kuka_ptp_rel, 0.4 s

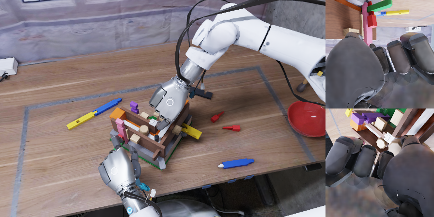R joints 23 -37 -80 -89 -104 67 -47, 477 -14 186, 33 18 -93, 53 -84 3, 28, tips -31 -139 247, -31 -179 250, -8 -135 151, 11 -139 143, 32 -146 135. L joints 86 16 41 -127 68 54 28, 421 120 158, 77 -18 -61, 54 70 47, 25, tips -21 150 239, -20 182 240, 0 141 147, 18 144 139, 35 150 128. Camera 48 86 883, 55 -12 -83, -21 -98 0

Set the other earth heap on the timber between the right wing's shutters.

R: PTP_REL {A1 1.20, A2 -0.17, A3 -1.72, A4 0.04, A5 1.35, A6 -0.94, A7 0.44}
R: GRIP(0.0)
L: GRIP(24.5)
